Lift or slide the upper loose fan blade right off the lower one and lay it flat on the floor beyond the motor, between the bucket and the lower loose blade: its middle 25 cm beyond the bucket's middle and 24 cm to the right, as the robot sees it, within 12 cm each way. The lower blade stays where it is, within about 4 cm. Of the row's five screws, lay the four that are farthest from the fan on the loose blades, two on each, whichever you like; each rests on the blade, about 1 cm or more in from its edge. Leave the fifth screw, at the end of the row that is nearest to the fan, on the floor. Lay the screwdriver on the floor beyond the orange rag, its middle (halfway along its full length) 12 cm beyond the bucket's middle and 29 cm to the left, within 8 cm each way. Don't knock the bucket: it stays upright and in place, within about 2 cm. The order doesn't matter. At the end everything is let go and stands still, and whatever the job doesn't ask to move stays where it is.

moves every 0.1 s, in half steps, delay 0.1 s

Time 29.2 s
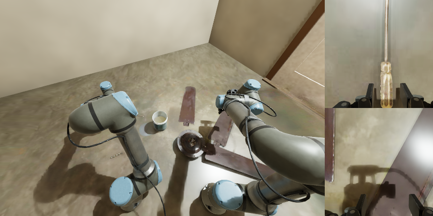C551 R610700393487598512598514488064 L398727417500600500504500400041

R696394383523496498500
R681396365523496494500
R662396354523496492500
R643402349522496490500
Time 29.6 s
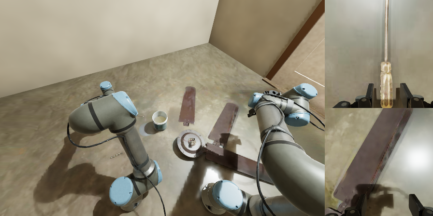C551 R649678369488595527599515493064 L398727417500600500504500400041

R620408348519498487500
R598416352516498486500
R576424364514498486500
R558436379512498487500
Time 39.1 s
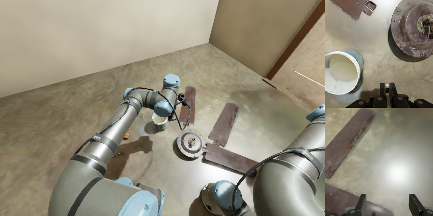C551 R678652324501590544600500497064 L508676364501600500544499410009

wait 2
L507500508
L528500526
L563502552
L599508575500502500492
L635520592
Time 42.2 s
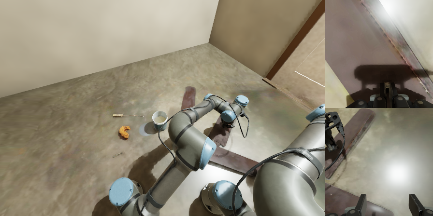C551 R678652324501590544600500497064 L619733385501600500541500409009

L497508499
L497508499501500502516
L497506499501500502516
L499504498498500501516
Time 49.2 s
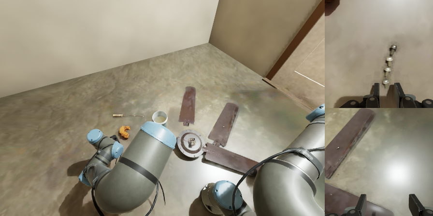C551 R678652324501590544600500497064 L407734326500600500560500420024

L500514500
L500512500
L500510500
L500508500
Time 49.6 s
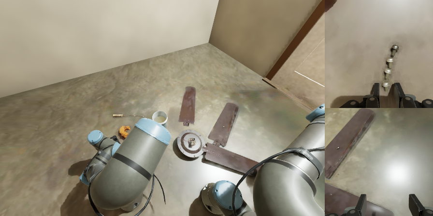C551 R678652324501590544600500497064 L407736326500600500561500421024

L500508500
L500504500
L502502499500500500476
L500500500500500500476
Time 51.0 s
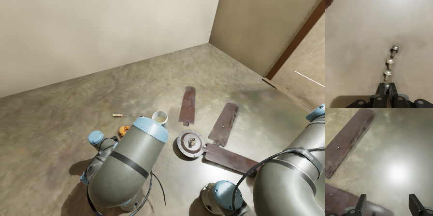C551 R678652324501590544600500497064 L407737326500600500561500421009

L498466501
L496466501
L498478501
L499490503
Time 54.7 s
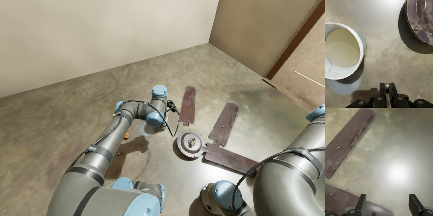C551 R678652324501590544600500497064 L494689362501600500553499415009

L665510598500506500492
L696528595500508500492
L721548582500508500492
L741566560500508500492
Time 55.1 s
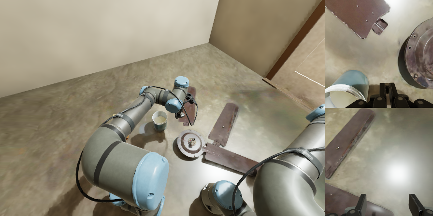C551 R678652324501590544600500497064 L527691381501600500549499413009

L751582535501506502492
L753600507501508502492
L742610481501506502492
L724614460498506501492
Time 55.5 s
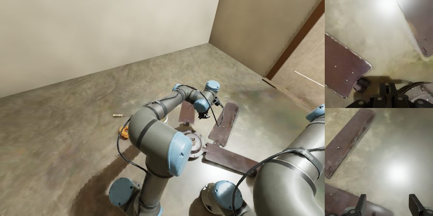C551 R678652324501590544600500497064 L566704387500600500545500411009

L694606447500504500492
L658594443500506500492
L616574450
L571548468
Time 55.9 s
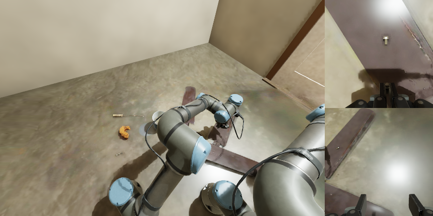C551 R678652324501590544600500497064 L606725378500600500542500409009

L531522485
L508506497
hold
hold
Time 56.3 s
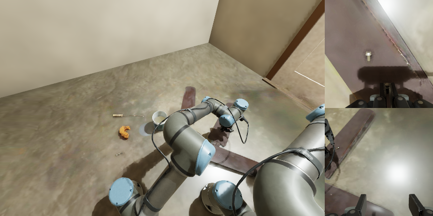C551 R678652324501590544600500497064 L612729375500600500541500409009

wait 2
L498510501
L498518501
L500522500
L499522498
L497520499
L497516499
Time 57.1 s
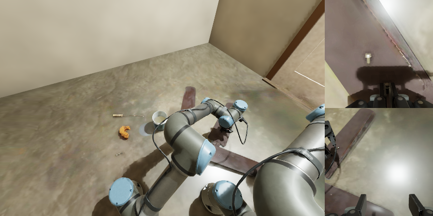C551 R678652324501590544600500497064 L612732375500600500541500409009

L500510500
L500508500
L500506500500500500516
L500504500500500500516
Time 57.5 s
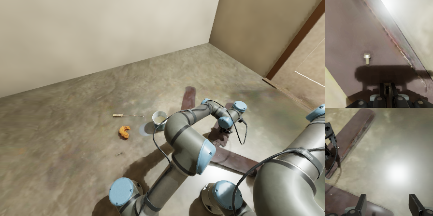C551 R678652324501590544600500497064 L612734375500600500541500409009

L499502498500500500516
L497502499500500500506
L497490499
L500480500
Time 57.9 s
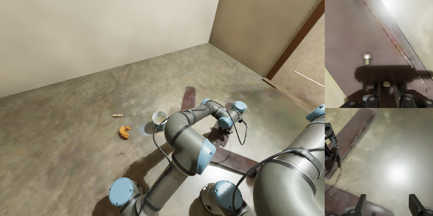C551 R678652324501590544600500497064 L612734375500600500541500409025

L500468500
L501464502
L500474500
L501486502
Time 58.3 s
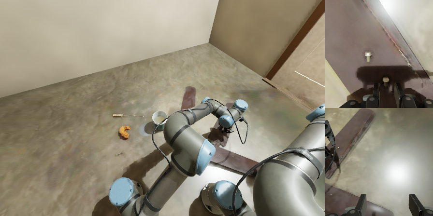C551 R678652324501590544600500497064 L612731375500600500541500409025

L501496502
L501496502
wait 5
L485486512
L438454541
L369410579
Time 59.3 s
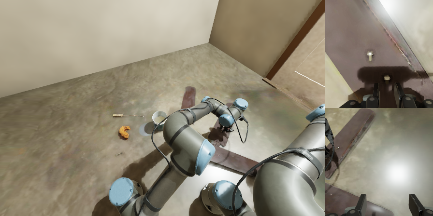C551 R678652324501590544600500497064 L610728376500600500541500409025

L298372605
L243350607500498500500
L321400564
L304402545
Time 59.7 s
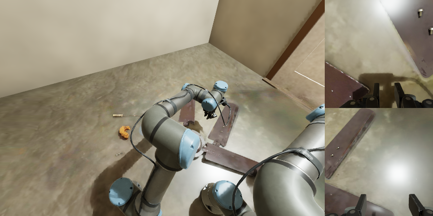C551 R678652324501590544600500497064 L580708392500600500541500409025

L275398526497498499500
L297410522
L311422496
L313432476
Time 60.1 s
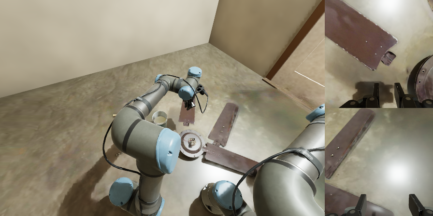C551 R678652324501590544600500497064 L541689399501600500543499410025

L266418459500498500500
L329444455
L396470465
L455490482
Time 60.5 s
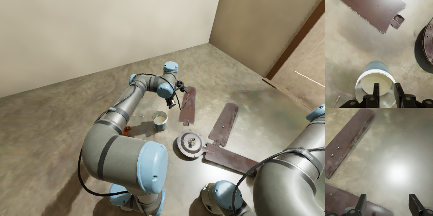C551 R678652324501590544600500497064 L506676392501600500543499410025

L489500493
hold
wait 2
L489506500
L461516503
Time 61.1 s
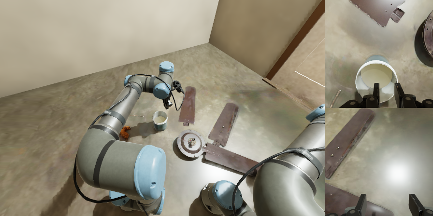C551 R678652324501590544600500497064 L503676391501600500543499410025

L419530506
L377544502
L342558491502498499500
L317570477
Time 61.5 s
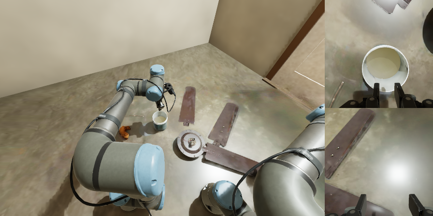C551 R678652324501590544600500497064 L491680391501600499543499410025

L302580457
L297588433
L301594408500498500500
L314598386
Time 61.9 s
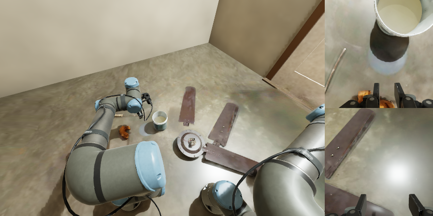C551 R678652324501590544600500497064 L451696382501600500544499410025

L334598370
L361596361501498502500
L391592356
L418586360
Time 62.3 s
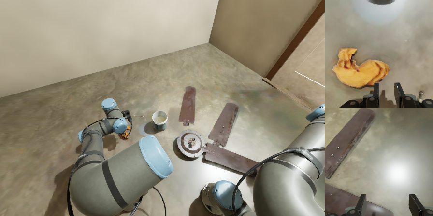C551 R678652324501590544600500497064 L422714359501600500545499411025

L443578372
L463568390
L481554411
L489540434501498502500
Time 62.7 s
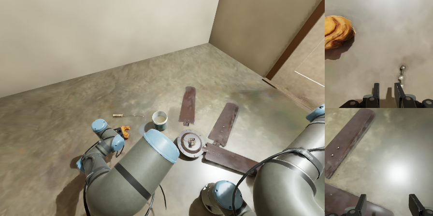C551 R678652324501590544600500497064 L412728336501600500546500411025

L496524459
L498512484
L499502496
hold
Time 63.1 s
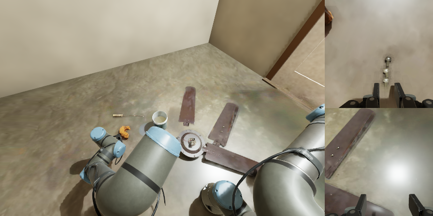C551 R678652324501590544600500497064 L411732329500600500547500411025

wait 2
L500508500500506500500
L500516500500512500500
L500518500500512500500
L500518500500506500500
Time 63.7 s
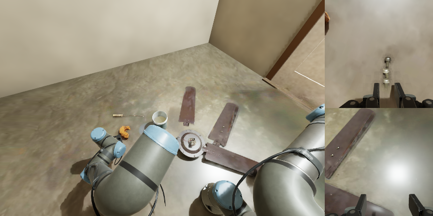C551 R678652324501590544600500497064 L411734329500600500543500410025

L500516500
L502514499
L502510499
L502510499
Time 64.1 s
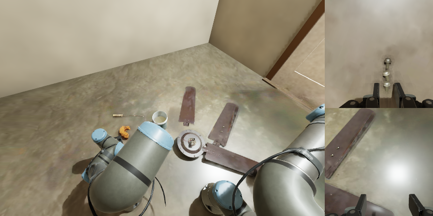C551 R678652324501590544600500497064 L411736329500600500541500409025

L500508500
L500506500
L500502500500500500476
L500502500500500500476
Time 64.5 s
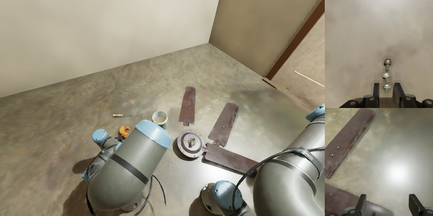C551 R678652324501590544600500497064 L411737329500600500541500409025

L502500499500500500476
L502500499500500500492
L502500499500500500492
L500502500499500498492
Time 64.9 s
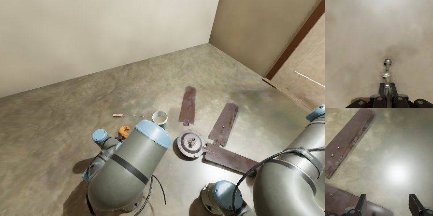C551 R678652324501590544600500497064 L411737329500600500541500409009

hold
hold
hold
hold
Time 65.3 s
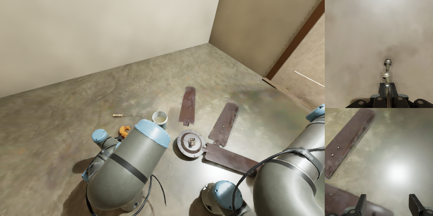C551 R678652324501590544600500497064 L411737329500600500541500409009

L502488499
L502476499
L498466501
L497468503
L499478503
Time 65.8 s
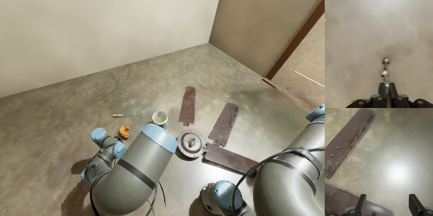C551 R678652324501590544600500497064 L412734329501600500541499409009

L499490503
hold
hold
hold
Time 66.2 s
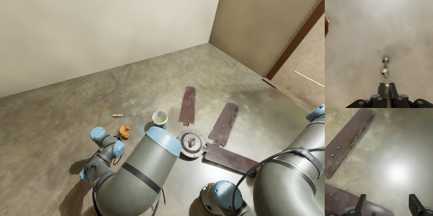C551 R678652324501590544600500497064 L412732329501600500541500409009

hold
L496494508
L494482530
L491464563
L492448601
L499436634
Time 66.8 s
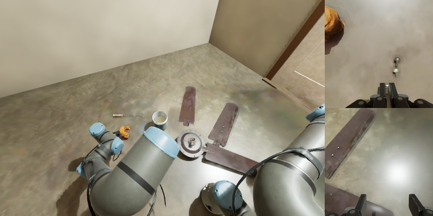C551 R678652324501590544600500497064 L410727336500600500541500409009

L517430664
L544428686
L574430701
L607434702
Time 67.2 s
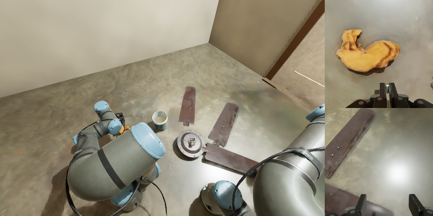C551 R678652324501590544600500497064 L412716361500600500541500409009

L633442692
L652452673
L657462647
L650472616
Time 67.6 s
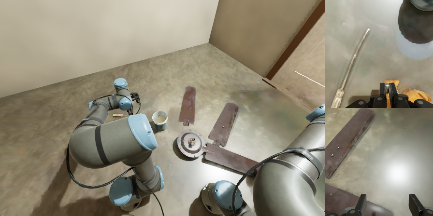C551 R678652324501590544600500497064 L434705397500600500541500409009

L623480583
L581488547
L535496519
L510500503
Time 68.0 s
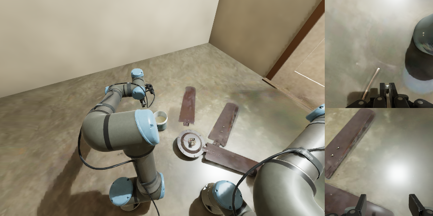C551 R678652324501590544600500497064 L458701415500600500541500409009

hold
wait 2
L515504512
L560514542
L630528583
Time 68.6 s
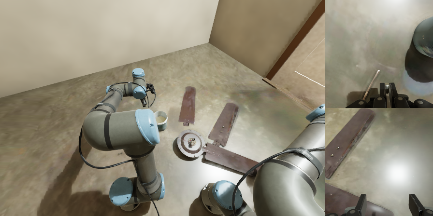C551 R678652324501590544600500497064 L461701416500600500541500409009

L705548609
L765568611
L685552565
L704564546
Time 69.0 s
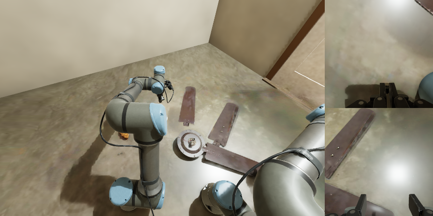C551 R678652324501590544600500497064 L496710434500600500541500409009

L731578527
L710570522
L682566498
L658560485
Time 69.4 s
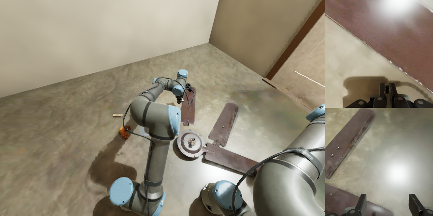C551 R678652324501590544600500497064 L532721439500600500541500409009

L667562485
L572530489
L518508496
hold
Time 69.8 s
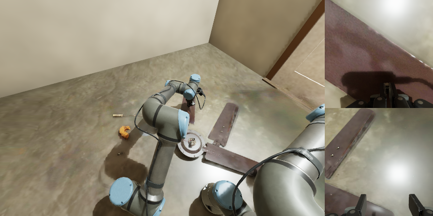C551 R678652324501590544600500497064 L554730437500600500541500409009

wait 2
L500508500
L500516500
L500522500
L499524498
L500522500
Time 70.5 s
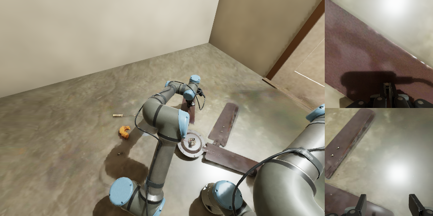C551 R678652324501590544600500497064 L554731437500600500541500409009

L500516500
L500512500
L500508500
L500510500500500500516
